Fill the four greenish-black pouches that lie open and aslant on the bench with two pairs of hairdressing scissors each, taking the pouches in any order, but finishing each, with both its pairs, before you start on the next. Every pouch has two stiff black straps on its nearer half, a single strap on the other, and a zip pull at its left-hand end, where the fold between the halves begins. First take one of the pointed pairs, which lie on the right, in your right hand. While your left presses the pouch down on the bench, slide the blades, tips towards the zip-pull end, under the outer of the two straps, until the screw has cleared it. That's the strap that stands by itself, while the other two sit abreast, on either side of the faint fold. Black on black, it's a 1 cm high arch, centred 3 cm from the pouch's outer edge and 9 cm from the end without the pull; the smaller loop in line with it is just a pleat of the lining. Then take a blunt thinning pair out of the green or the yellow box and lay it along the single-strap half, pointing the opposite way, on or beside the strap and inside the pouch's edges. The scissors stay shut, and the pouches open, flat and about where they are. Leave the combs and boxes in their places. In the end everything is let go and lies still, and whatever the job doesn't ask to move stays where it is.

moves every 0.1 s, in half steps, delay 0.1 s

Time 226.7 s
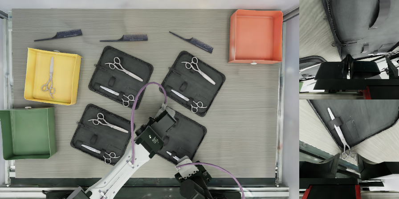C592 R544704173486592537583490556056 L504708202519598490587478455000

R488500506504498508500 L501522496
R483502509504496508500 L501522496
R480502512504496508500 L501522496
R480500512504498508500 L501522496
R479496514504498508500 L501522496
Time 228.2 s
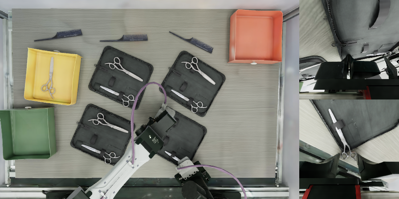C592 R543705174481590538583493556056 L504708202519598490587478455000

R498496503 L501522496
R498496503 L501522496
R498496503 L501522496
R498496503 L501522496
R498496503 L501522496
R498496503 L501522496
R498496503 L501522496
R498496503 L501522496
R498496503 L501522496
R498496503 L501522496
R499496502 L501522496
L501522496
L501522496
L501522496
L501522496
R496498505500500497500 L501522496
R492498507497502495500 L501522496
R489498511495502493500 L501522496
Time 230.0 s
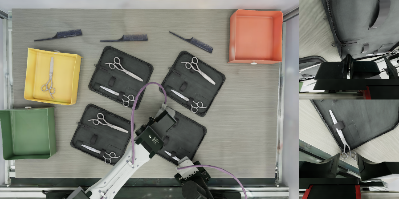C592 R542704175481590539582493556056 L504708202519598490587478455000

R487500510493502492500 L501522496
R490502510493504492500 L501522496
R488502509494504495500 L501522496
R486502512495504496500 L501522496
R483502512497504498500 L501522496
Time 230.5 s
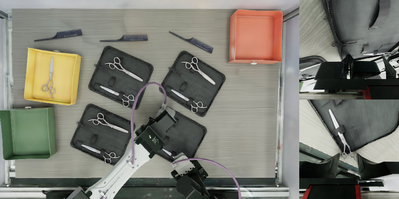C592 R540704176486593534582492557056 L504708202519598490587478455000

R480502512497504498500 L501522496
R479502514 L501522496
R478502516 L501522496
R476502517 L501522496
R478500516 L501522496
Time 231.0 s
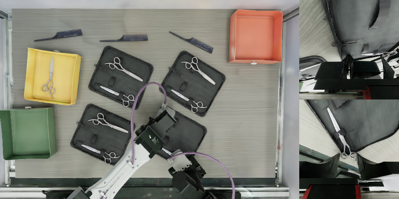C592 R539704178489595531582491556056 L504708202519598490587478455000

R474500517503504505500 L501522496
R471498518503504505500 L501522496
R471498518503504505500 L501522496
R468496521505502507500 L501522496
R464496523508502509500 L501522496
